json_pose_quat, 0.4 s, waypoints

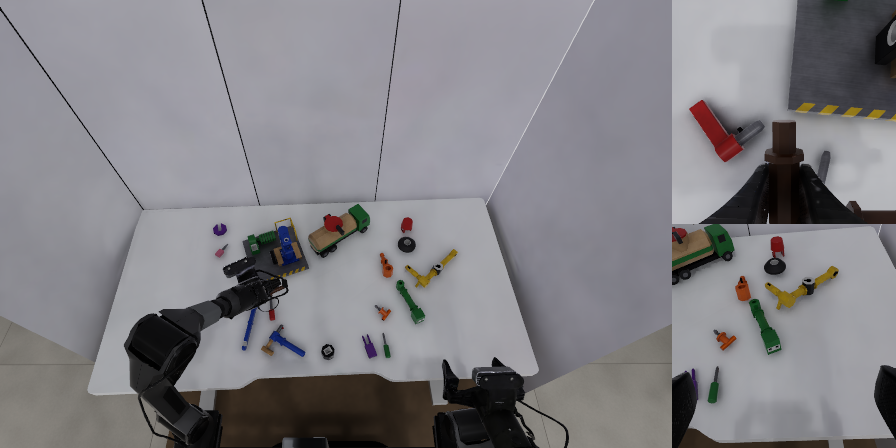R 99 -300 247, 85 9 -52, 7 -100 -5, 100. L 333 211 76, 41 18 -90, 46 -89 3, 16. Camera -105 -28 1071, 56 1 -83, 2 -100 -1
{"right": {"position": [0.099, -0.300, 0.247], "rotation": [0.041, -0.871, -0.017, -0.490], "gripper": 0.100}, "left": {"position": [0.333, 0.211, 0.076], "rotation": [0.041, -0.946, -0.232, -0.224], "gripper": 0.016}}

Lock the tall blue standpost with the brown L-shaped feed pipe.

{"left": {"position": [0.424, 0.286, 0.061], "rotation": [0.055, -0.931, -0.180, -0.313], "gripper": 0.013}}
